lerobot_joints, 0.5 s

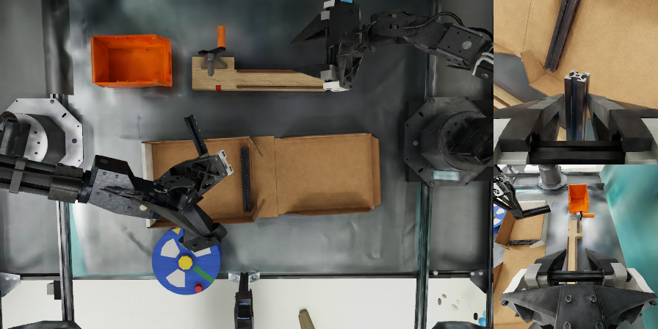R joints -39 -10 42 68 33 -91, 161 -105 168, 0 78 -62, 100 0 0, 44. L joints -16 3 23 20 53 38, -54 77 122, 19 -28 -94, -39 86 -34, 21. Camera -22 5 864, -3 -1 -100, 0 -100 1
{"right_j1.pos": -39.3, "right_j2.pos": -10.1, "right_j3.pos": 42.0, "right_j4.pos": 67.7, "right_j5.pos": 32.9, "right_j6.pos": -90.8, "right_grip.pos": 82, "left_j1.pos": -15.9, "left_j2.pos": 2.9, "left_j3.pos": 22.7, "left_j4.pos": 20.4, "left_j5.pos": 52.8, "left_j6.pos": 37.9, "left_grip.pos": 40}

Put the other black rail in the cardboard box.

{"right_j1.pos": -39.3, "right_j2.pos": -10.1, "right_j3.pos": 42.0, "right_j4.pos": 67.7, "right_j5.pos": 32.9, "right_j6.pos": -90.8, "right_grip.pos": 83, "left_j1.pos": -22.1, "left_j2.pos": 10.0, "left_j3.pos": 14.5, "left_j4.pos": 20.5, "left_j5.pos": 51.5, "left_j6.pos": 48.5, "left_grip.pos": 0}
